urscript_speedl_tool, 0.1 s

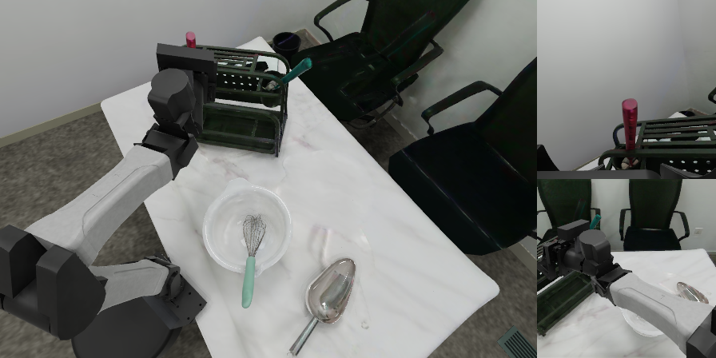R -180 413 477, -10 -1 99, 97 24 10, 59. Camera 724, 0 90 44, 100 0 0

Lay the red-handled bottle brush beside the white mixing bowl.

speedl(in_tool([-0.012, -0.007, 0.021, 0.00, 0.00, 0.00]), a=5)
rq_move(51)
